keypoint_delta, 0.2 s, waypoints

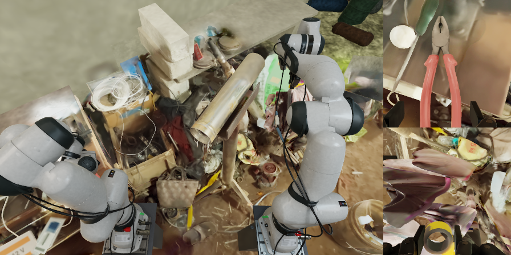R 546 911 816, 10 98 -17, 15 15 98, 40. L -569 1155 397, -41 89 21, 59 8 80, 83. Camera 1195, 0 86 51, 100 0 0

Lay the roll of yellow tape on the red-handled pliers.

R500502502506506539494494461 L500500500498500497503501504
